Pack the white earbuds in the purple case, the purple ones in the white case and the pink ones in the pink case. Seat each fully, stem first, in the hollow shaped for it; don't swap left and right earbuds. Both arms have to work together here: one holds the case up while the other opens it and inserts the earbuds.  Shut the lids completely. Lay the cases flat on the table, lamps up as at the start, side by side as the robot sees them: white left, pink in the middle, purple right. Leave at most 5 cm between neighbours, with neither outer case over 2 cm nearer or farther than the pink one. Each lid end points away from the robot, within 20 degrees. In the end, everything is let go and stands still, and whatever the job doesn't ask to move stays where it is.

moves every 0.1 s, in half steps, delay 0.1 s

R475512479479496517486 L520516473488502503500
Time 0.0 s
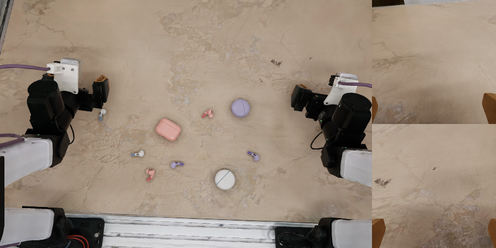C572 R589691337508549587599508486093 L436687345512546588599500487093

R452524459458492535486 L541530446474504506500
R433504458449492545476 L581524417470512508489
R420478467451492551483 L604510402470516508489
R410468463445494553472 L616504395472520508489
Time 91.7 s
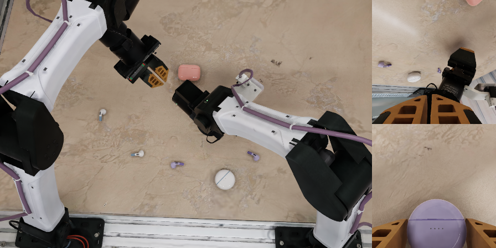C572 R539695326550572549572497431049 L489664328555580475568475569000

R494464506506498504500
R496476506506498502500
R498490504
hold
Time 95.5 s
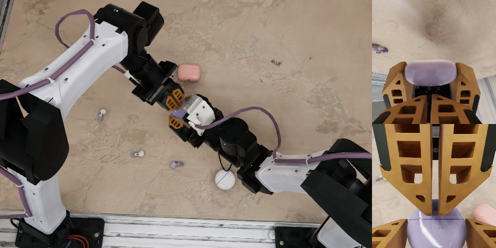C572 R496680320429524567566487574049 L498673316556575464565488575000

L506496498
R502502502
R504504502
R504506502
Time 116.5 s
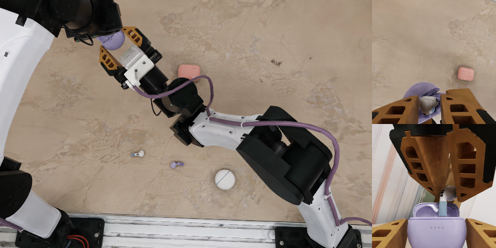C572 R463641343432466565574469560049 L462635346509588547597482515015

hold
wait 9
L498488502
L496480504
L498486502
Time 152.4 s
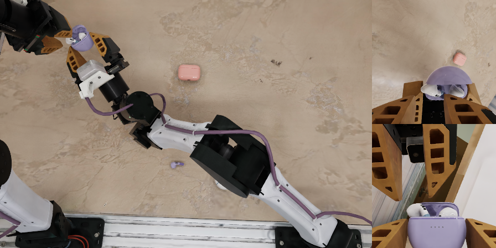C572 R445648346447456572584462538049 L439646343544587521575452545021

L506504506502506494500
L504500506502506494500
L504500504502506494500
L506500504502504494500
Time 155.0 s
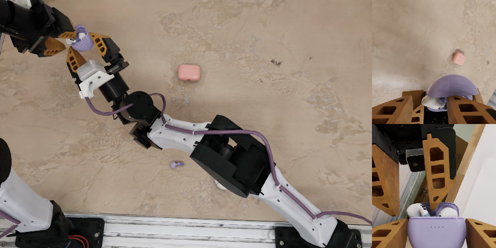C572 R445648347447456572584462538049 L440649344547586521575449543027

R502496498 L504496498
R502496498 L504494498
R502496498 L504494498
R502496498 L502494498
R502496498 L502494498
R502496498 L500494498
R502496498 L500494498
R502496498 L500494498
R502496498 L500494498
R502496498 L500496498
R502496498 L500496498
R502496498 L500496498
L500496498
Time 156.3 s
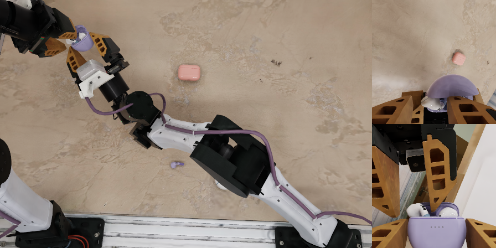C572 R445648347447456572584462538049 L440649344547586521575448542027

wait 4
L500500500
L502498498
hold
L504498498
L502498498498500500495
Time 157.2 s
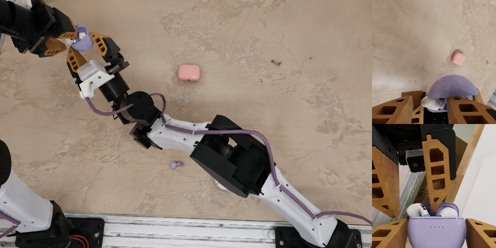C572 R446648346447455572584462538049 L440649344547586521575448542027

L502498500498500500495
L500498500498498500494
L500498500498498500494
L500498500498500500494
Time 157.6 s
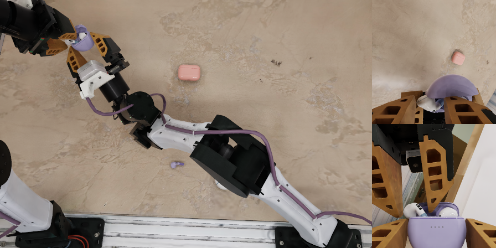C572 R446648346447455572584462538049 L440649344547586521575448542021

L500498500498500500494
L500498500500500500495
L500498502500500500495
L500500502500500500507
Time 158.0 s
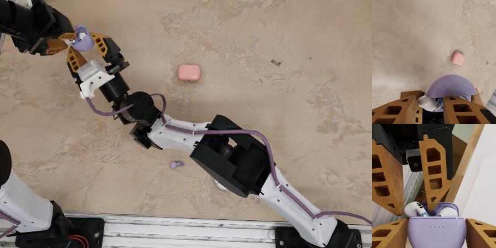C572 R446648346447455572584462538049 L440649344547586522575448542019

hold
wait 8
L500496496
L498490492496500500500
L496486494
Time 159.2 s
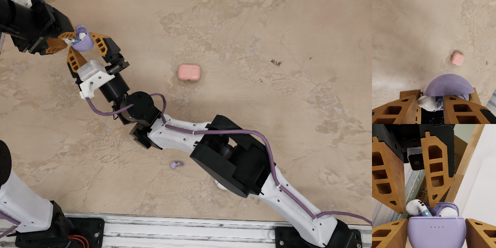C572 R446648346447455572584462538049 L440648344547586522575448542019

L496484496498500500500
L496498496
L496508494494500498500
L496512494492500498500
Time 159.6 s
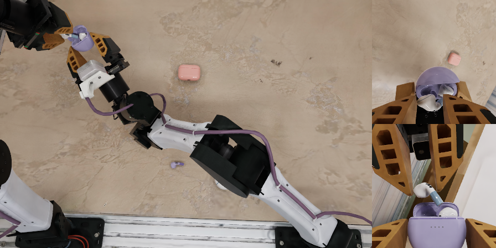C572 R446648347447456572584462538049 L440644345546585524575448541019

L496512496494500498500
L498510498
L498510498
L498510498
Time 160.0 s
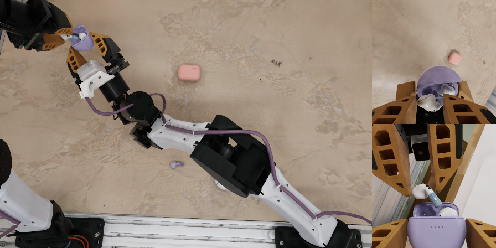C572 R446648347447456572584462538049 L440644344546585523575448541019

L498506498
L500504498
hold
hold
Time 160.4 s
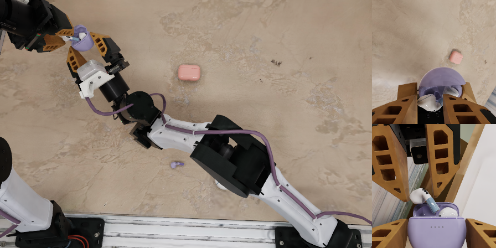C572 R446648347447456572584462538049 L440645344547586522575449542019

hold
L488486495502502500500
L477470489506502502500
L463476490500496502500
L457490492494492500500
R500500502 L451536493476486499500
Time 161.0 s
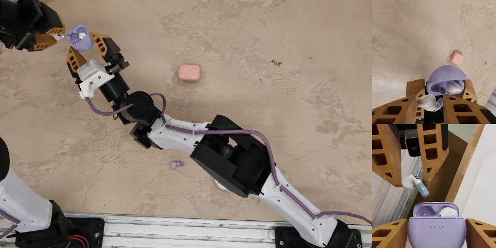C572 R446648347447456572584462538049 L436643343546586523575449543019

L446578495460482498500
R510502505498502500500 L449606491450478497500
R519502509496504498500 L453618483446474499500
R517502509 L468620462444474499500
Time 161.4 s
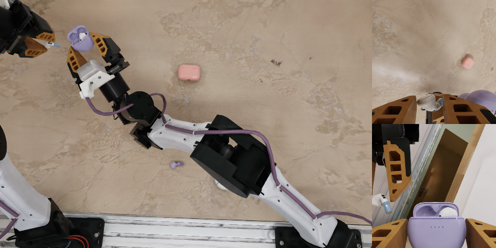C572 R446648347447456572584462538049 L428652344546588514570454555019

R513496509 L479620447444474499500
R511496511 L492620436446476501500
R509500512 L500618434450476503500
R509502512 L504612438456478505500
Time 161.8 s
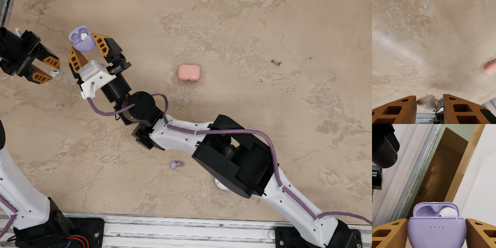C572 R447648346447457573584461538049 L425672335549587490561474575019

R509502510 L505608442460480506500
R504502508 L502594460470486506500
L500582472478490507500
L497572484488492507500
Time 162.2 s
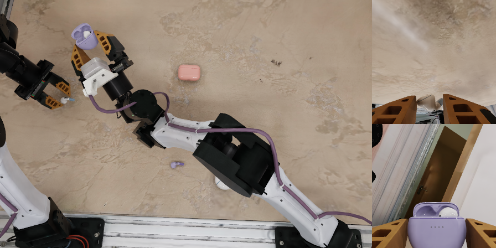C572 R448648348448457574584461537049 L427686326551583478556488582019

L497566486490494507500
L497560488492496506500
L497554490492496506500
L497544488492496504500
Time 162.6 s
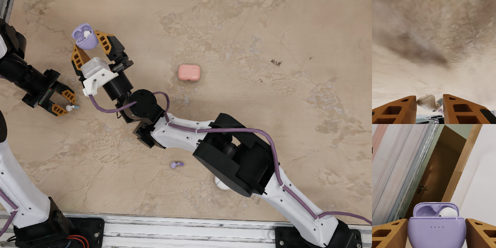C572 R448648348448457574584461537049 L427696324551583476554491584019

L497534488492498504500
L497524488490498505500
L499518486490498505500
L499514486490498505500
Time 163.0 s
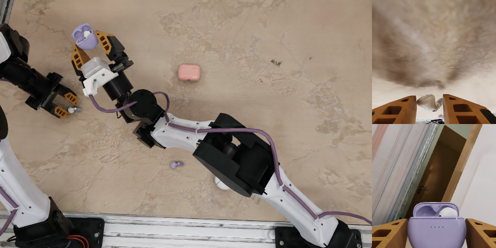C572 R448648348448457574584462538049 L427700324551583476554491584019

L499512486492498504500
L499510486492498504500
L499510484490498505500
L499508486492498504500
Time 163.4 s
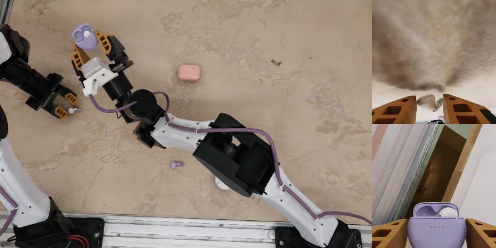C572 R448648348448457574584462538049 L427700324551583476554492584019

L499506490494498502500
L500504494
hold
hold
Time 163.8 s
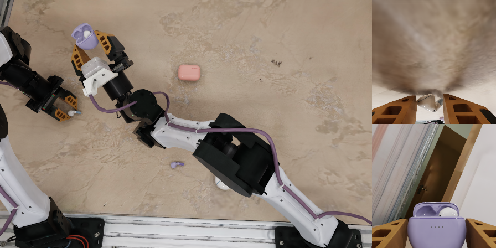C572 R448648348448457574584462538049 L427701323550583474553495585019

hold
hold
L500500500500500500514
L500500500500500500510
hold
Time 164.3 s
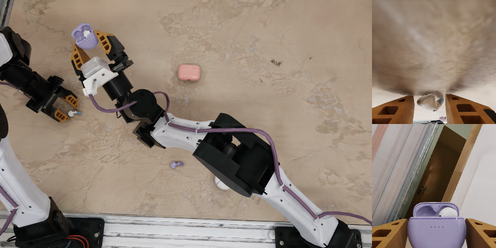C572 R448648348448457574584462537049 L427701323550583474553496585027

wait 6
L502496494498500500500
L503494490496502498500
L500476492
L496458494
L490446505496494502500
L485436519500488506500
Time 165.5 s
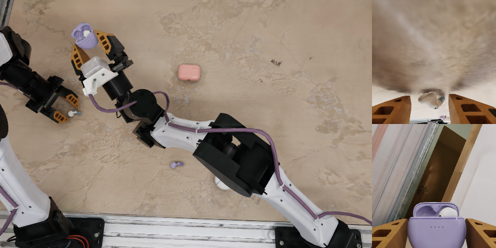C572 R448648348448457574585462537049 L427701322550582473553496585030

L489440521501468516500
L493444514499452524500
L506444508500434532500
L516448507506422536500
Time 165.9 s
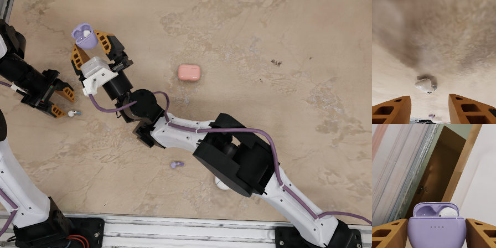C572 R448648348448457574585462537049 L426696324547585477540502592030

L522458505510420533504
L524464507514420527500
L515476513517436521505
L507482518517450515500
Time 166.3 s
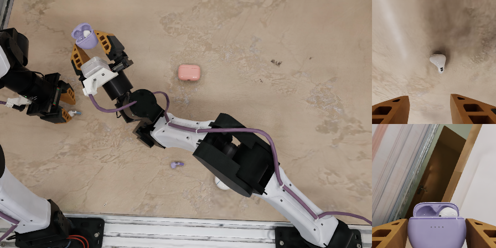C572 R448648348448457574585462537049 L429692321540591489509508599033

L497492522517468511500
L493498520514480507500
L491494521514490505500
L493486520514496505500
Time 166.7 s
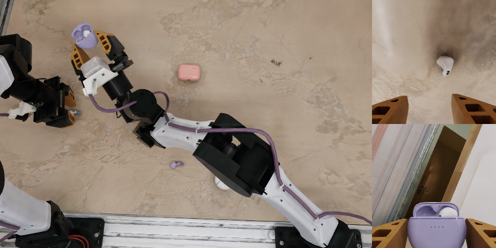C572 R448648348448457574585462537049 L431693320536593498488507599035

L493482520514498505500
L495482518514498505500
L495482516512498503500
L495482516512500503500
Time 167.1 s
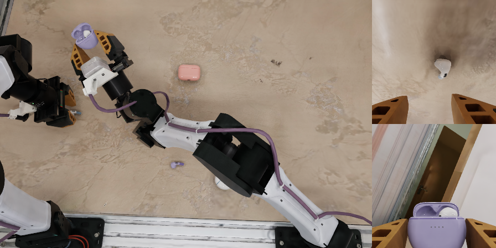C572 R448648348448457574585462537049 L430694320536593499487506599035

L497482514512500503500
L499484510510500503500
L498490508506500502500
hold
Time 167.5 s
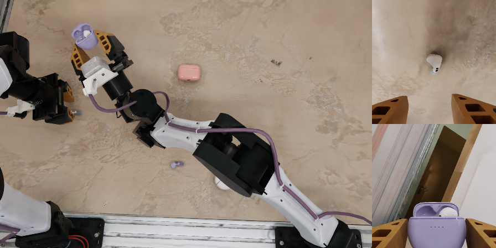C572 R448648348448457574585462537049 L430691322534594504486501599035

hold
hold
L490520505500502500500
L480536509504506500500
L476550507502504500495
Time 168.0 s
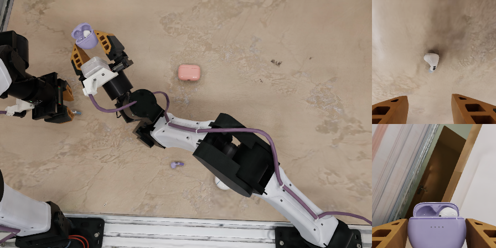C572 R448648348448457574585462537049 L429691323534594506486499599035

L474562502498504500495
L484560497496504498495
L490554495496506498500
L496542494496506498500
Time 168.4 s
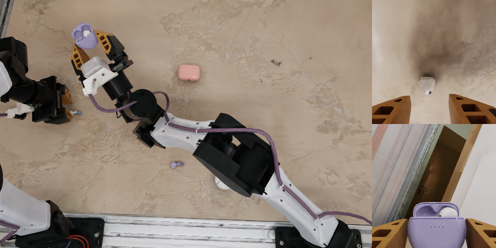C572 R448648348448457574585462537049 L427698323534594506486499599030

L498536494496504498500
L498528494
L498522492496504498500
L498520492494504498495
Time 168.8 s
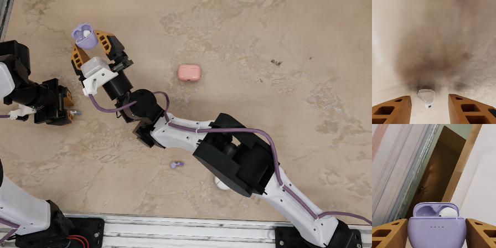C572 R448648348448457574585462537049 L427700324534594506487498599029

L497518490494504498495
L497518490494504498494
L497518490494504498494
L498516492496502498494
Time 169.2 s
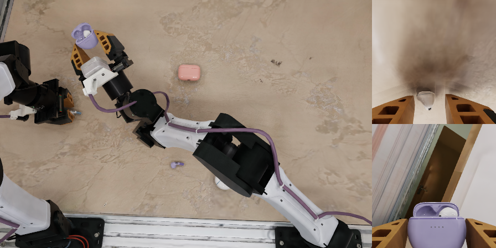C572 R448648348448457574585462537049 L427701323534594505488499599022

L498510494496502498494
L500506494498500498494
L502506492496500500494
L502500492496500500494
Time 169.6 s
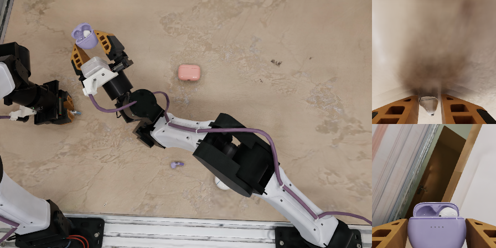C572 R448648348448457574585462537049 L426702323535594504489500599016

L501494490494500500495
L503482488494500498495
L503472488494500498507
L503456488494500498500
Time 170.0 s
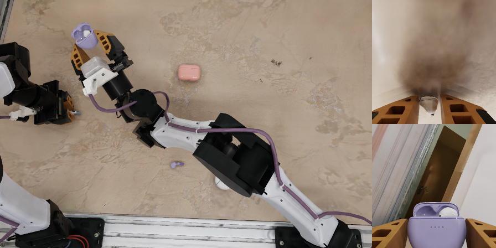C572 R448648348448457574585462537049 L426702323535594504489500599015

L502442492
L500430504500498500500
L498426508504498502500
L500438504
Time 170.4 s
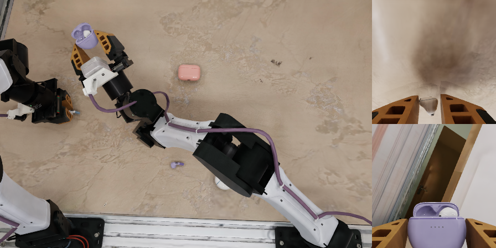C572 R448648348448457574585462537049 L426698322535594501489503599015

L500448498
L502458496
L502462498
L500462500
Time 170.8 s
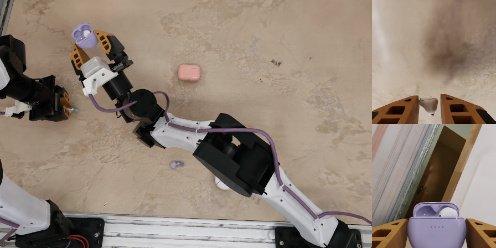C572 R448648348448457574585462537049 L426696323535594501489503599015

L500462502
L500466502
L500478500
L502492498
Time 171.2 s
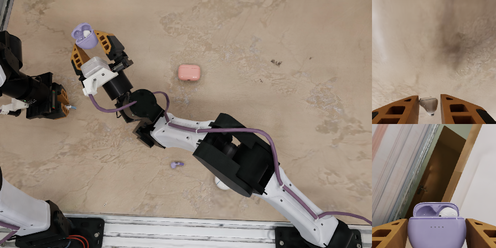C572 R448648348448457574585462537049 L426692323534594504489500599015

hold
hold
hold
hold
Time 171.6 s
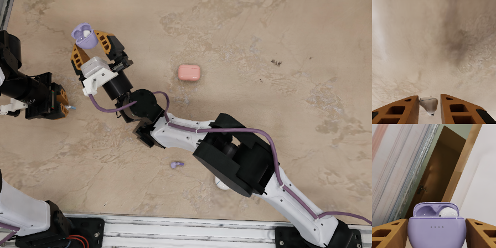C572 R448648348448457574585462537049 L426691322535594503489501599015

hold
hold
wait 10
R492500494 L492476508504510508500
R483498489 L487450517507520516500
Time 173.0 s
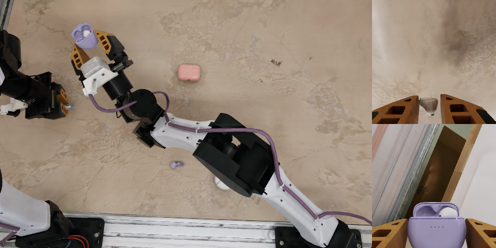C572 R448648348448457574585462537049 L426691323534594503488501599015

R485500491 L480408543517530523500
R490508495 L481382555524538529500
R490518495 L485364559528542534500
R490520495 L489360555528544538500
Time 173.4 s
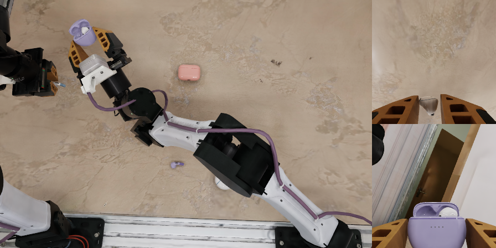C572 R448645348449455573585463537049 L423675334524596515500485599015

R490520495 L506358540530544540500
R492518496 L518360533531544544500
R494516498 L535366522535540542500
R498514502 L543362522540536540500
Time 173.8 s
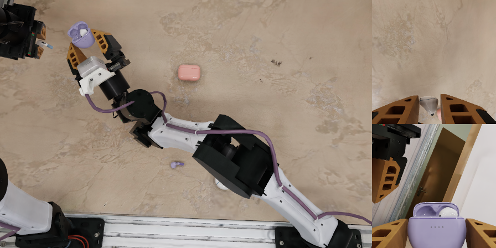C572 R447646347449456574585463537049 L425649345510594533524465591015

R500508504 L547406513534528532500
R500502502 L544438505530522526500
L534490496519514517500
L524524497513510511500
